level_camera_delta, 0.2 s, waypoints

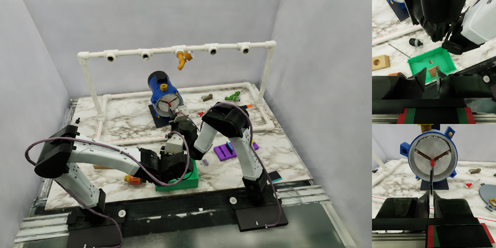R -60 775 815, -34 -1 94, 94 5 34, 6. L -42 749 546, 22 50 84, 97 -1 -24, 26. Camera 886, 0 70 72, 100 0 0

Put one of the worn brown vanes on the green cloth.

R498509509498499497494 L499500500501499500501
